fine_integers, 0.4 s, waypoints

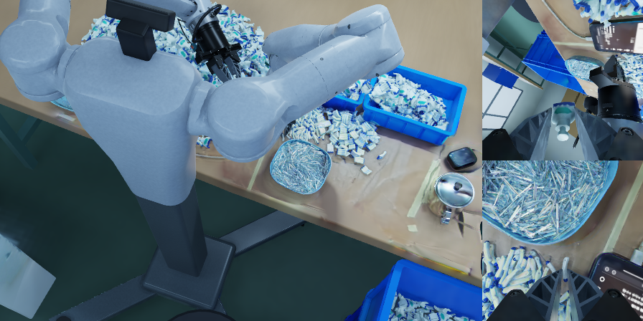R 257 -224 9, -33 -15 -93, -43 90 1, 4. L 261 -93 176, -60 -70 -38, 78 -43 -44, 25. Camera -440 -345 1225, 43 15 -89, 33 -95 0
25731,-22377,949,6193,-27080,1057,433,26095,-9265,17555,19081,15441,-16187,2451

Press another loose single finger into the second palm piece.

26498,-22125,5629,3672,-27927,639,0,27357,-9861,17974,14347,17554,-15461,0
